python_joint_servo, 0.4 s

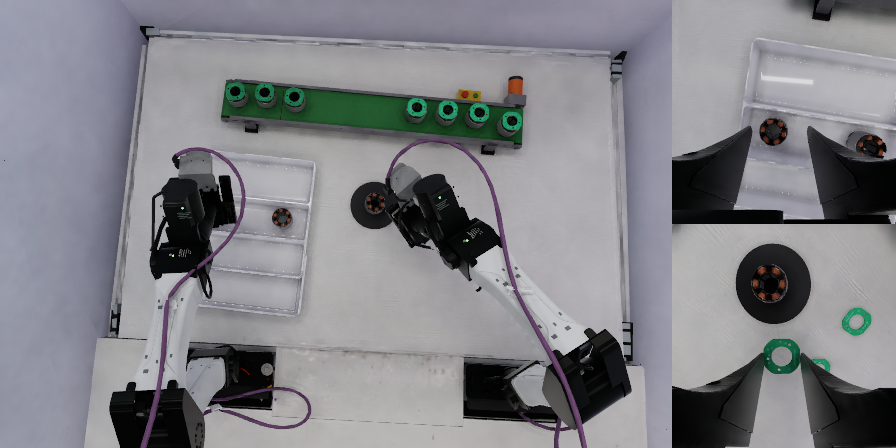R joints 34 100 68 -26 -7 -8, 327 -63 88, 38 40 -83, 70 -71 -2, 39. L joints 5 77 45 -12 -1 1, 348 343 109, 72 9 -69, 10 -99 -3, 62. Camera 159 77 1064, 15 1 -99, 5 -100 0
right.servo_j([0.600, 1.739, 1.184, -0.445, -0.118, -0.136])
right.gripper.move(0.039)
left.servo_j([0.088, 1.346, 0.786, -0.211, -0.016, 0.019])
left.gripper.move(0.062)

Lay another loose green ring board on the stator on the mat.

right.servo_j([0.643, 1.770, 1.218, -0.329, -0.088, -0.092])
right.gripper.move(0.000)
left.servo_j([0.131, 1.340, 0.706, -0.105, 0.034, 0.040])
